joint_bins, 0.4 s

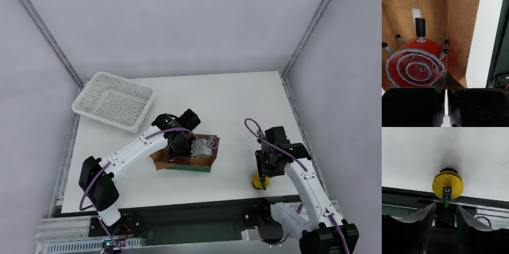R joints 4 58 48 -70 0 0, 142 -299 109, 17 1 -99, 6 -100 0, 39. L joints -49 103 94 -71 13 46, 221 37 146, -7 -27 -96, -99 12 4, 5. Camera -85 13 959, 48 -3 -88, -6 -100 0

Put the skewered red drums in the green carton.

128 128 128 128 128 128 107 133 138 110 155 128 134 0
